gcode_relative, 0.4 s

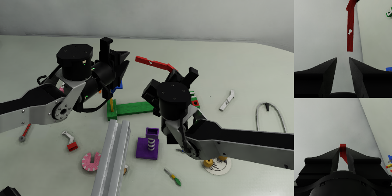R 351 -70 282, 100 1 -9, -8 49 -87, 14. L 368 60 314, 88 -44 -19, -17 7 -98, 25. Camera -122 -37 708, 66 5 -75, 8 -100 0

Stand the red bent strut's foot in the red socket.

T1 G91 G1 X0.5 Y6.9 Z7.3 A-1.4 B-1.9 C0.9 S0.0
T2 G91 G1 X0.9 Y-1.2 Z-0.6 A0.0 B0.0 C0.0 S25.5
